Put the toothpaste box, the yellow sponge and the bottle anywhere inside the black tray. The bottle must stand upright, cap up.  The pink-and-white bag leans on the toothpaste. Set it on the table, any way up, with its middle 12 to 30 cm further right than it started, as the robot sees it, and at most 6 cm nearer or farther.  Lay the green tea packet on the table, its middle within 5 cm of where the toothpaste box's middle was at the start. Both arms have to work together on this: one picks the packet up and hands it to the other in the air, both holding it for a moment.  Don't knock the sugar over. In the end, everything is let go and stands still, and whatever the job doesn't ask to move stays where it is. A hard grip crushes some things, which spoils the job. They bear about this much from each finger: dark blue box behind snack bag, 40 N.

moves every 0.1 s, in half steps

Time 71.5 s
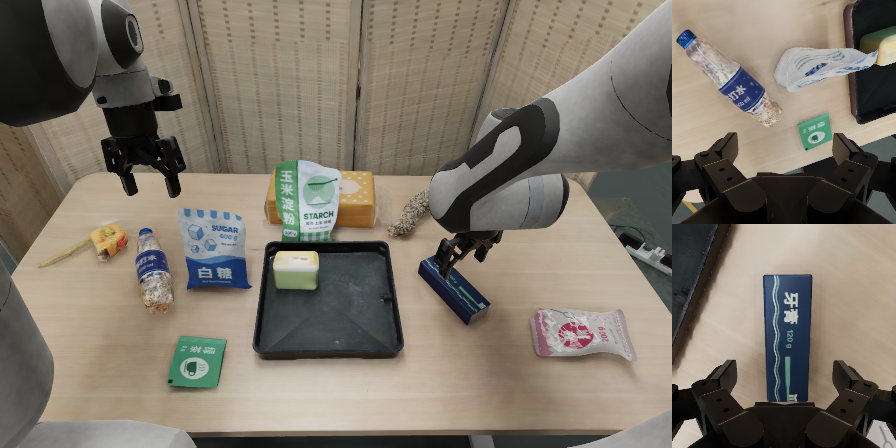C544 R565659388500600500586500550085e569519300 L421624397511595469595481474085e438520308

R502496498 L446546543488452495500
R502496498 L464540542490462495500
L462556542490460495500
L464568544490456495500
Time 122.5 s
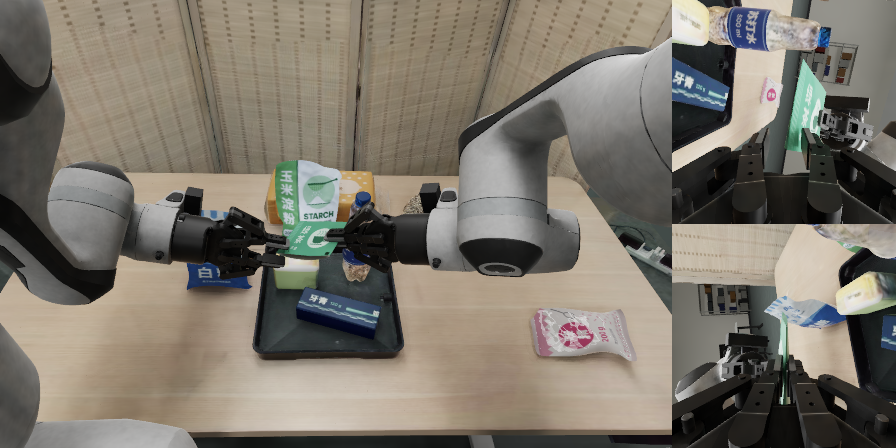C544 R500622371412535533533594487004e561513271 L481628369597523504522404515030e437516298

R535496490 L480488501
R559484479 L458478500
R586488475498496496497 L438466499500500500530
R604490468500494496497 L420456496500502500530
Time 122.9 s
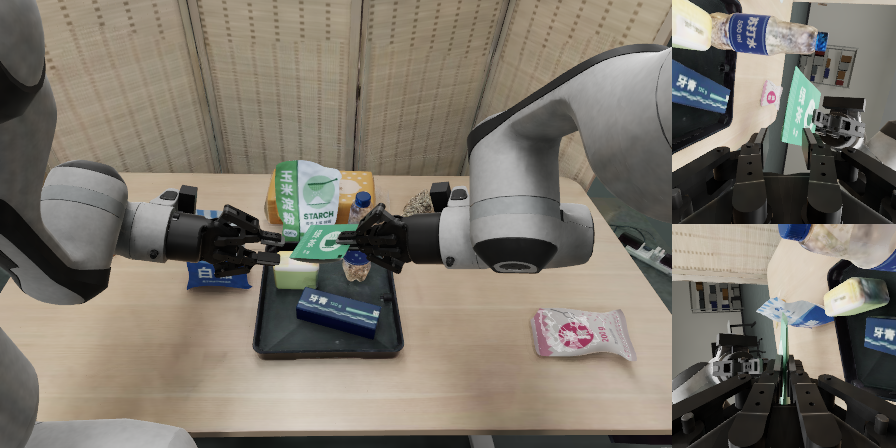C544 R506623371413539531537592487004e562513270 L477626370597524506523404514038e437516297

R600492463500492498497 L418452491498504498529
R596506465498490496497 L422454494496504498516
R590520469498486494497 L428458492496506500500
R588530473498484494497 L434464490496506500500
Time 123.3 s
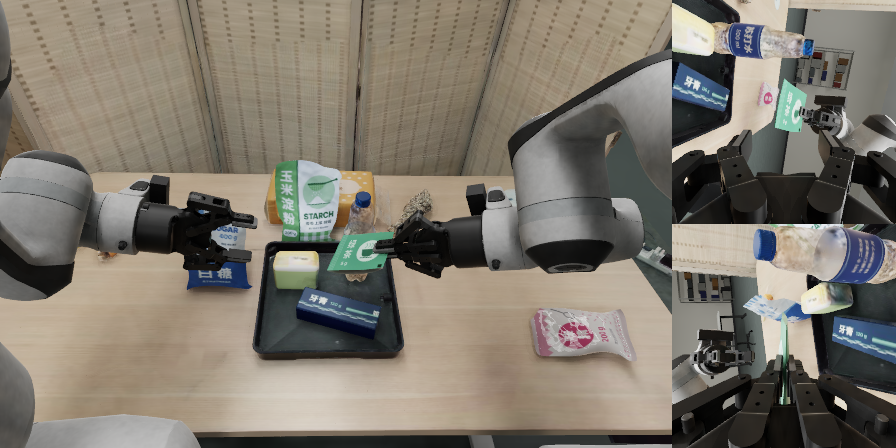C544 R521625368414544526542590489004e564513270 L468621370597523507522403514060e435515294

R563524479498488498497 L448472491496508500500
R562532495498486498497 L457476490496506500500
R564540510498484498497 L461478490496508500500
R573546522498482496497 L461480488496508500500
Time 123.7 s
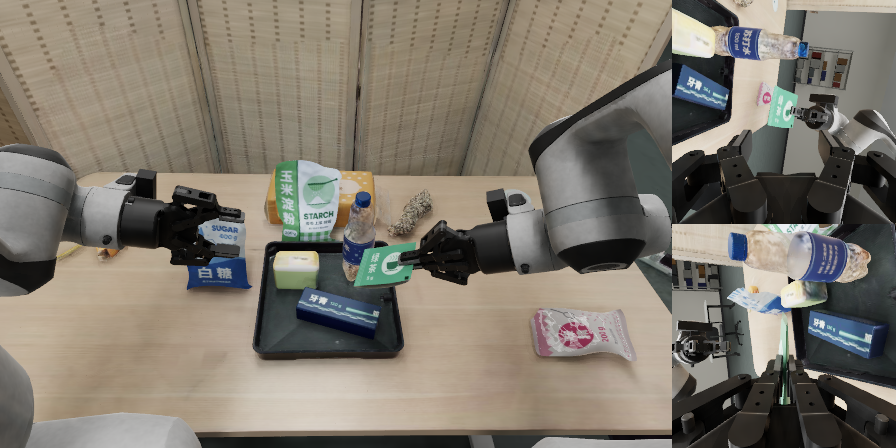C544 R531629366415549520548587491004e566513273 L464619370597522507521403513060e434515292

R559538525500486500497 L465482488496508502500
R560542533500486502497 L469484488494506502500
R560546535498484502497 L475488489494506502500
R568548542498482500497 L477488489494506500500
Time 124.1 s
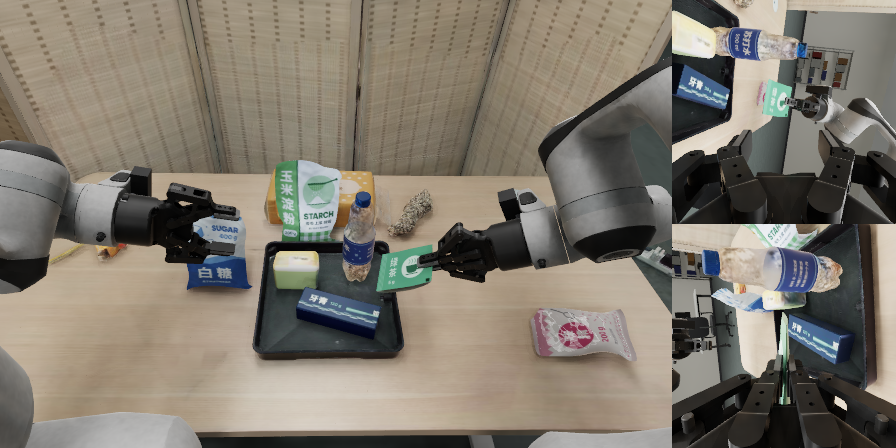C544 R540635371416552514552585493004e571514284 L463618370597523507522403514060e434515292

R556538535498486502497 L479490487496506500500
R558540539500486500497 L479490487496506500500
R560542539500484500497 L479490487496506500500
R566544544498482498497 L479490487496506500500
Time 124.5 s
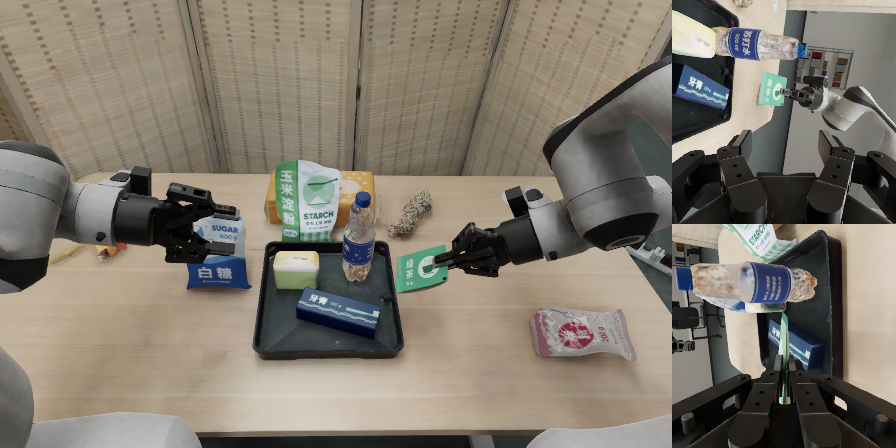C544 R549641376417555509555583496004e576518295 L463618370597523507522403514060e434515292

R554534537498486502497 L479490487496506500500
R558538539498486502497 L479490487496506500500
R562542539498484500497 L478492491496506500500
R568546544498484500497 L484494497
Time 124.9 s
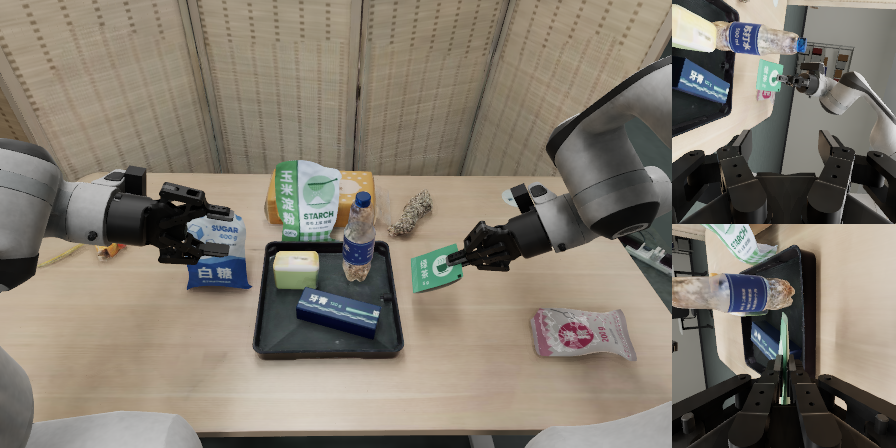C544 R557647382419558503558581499004e580522304 L460617368597523505522403514060e434515292

R554534535500486502497 L494498500
R554542535500486502497
R556550533498486500497 L502504500
R556550533498486500497 L502504500
